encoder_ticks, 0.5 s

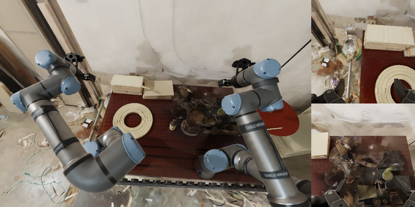R joints -71 -53 -112 -77 81 16, 378 -425 423, 49 -1 -87, -1 -100 0, 87. L joints -44 -54 -111 -86 70 41, 376 428 409, 46 -2 -89, 2 -100 3, 88. Camera -189 -34 1031, 56 4 -83, 7 -100 0
1236,1442,773,1177,2966,2233,87,1548,1432,784,1070,2841,2511,88

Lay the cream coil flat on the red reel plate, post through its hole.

1313,1363,785,1223,2972,2377,87,1548,1432,784,1070,2842,2511,88
